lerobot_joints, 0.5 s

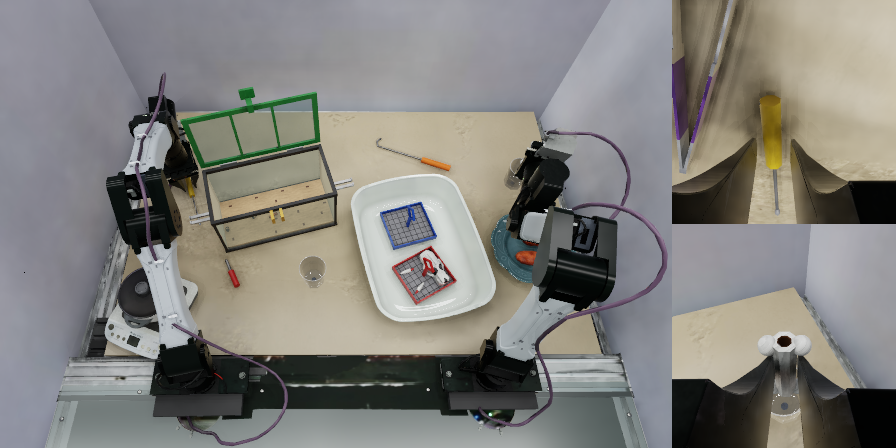R joints -17 104 45 57 4 1, 479 -457 157, 94 -35 -5, -35 -94 0, 18. L joints 11 141 121 -58 -2 -9, 484 405 21, 20 8 -98, 35 -94 -1, 27. Camera -150 22 976, 47 0 -88, -1 -100 0
{"right_j1.pos": -16.6, "right_j2.pos": 104.2, "right_j3.pos": 44.9, "right_j4.pos": 56.6, "right_j5.pos": 3.9, "right_j6.pos": 0.7, "right_grip.pos": 20, "left_j1.pos": 11.1, "left_j2.pos": 140.9, "left_j3.pos": 121.5, "left_j4.pos": -58.1, "left_j5.pos": -2.3, "left_j6.pos": -8.5, "left_grip.pos": 31}

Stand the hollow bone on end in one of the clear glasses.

{"right_j1.pos": -18.0, "right_j2.pos": 106.5, "right_j3.pos": 46.4, "right_j4.pos": 59.7, "right_j5.pos": -0.8, "right_j6.pos": 0.6, "right_grip.pos": 0, "left_j1.pos": 11.2, "left_j2.pos": 140.7, "left_j3.pos": 120.6, "left_j4.pos": -58.1, "left_j5.pos": -1.8, "left_j6.pos": -8.5, "left_grip.pos": 32}
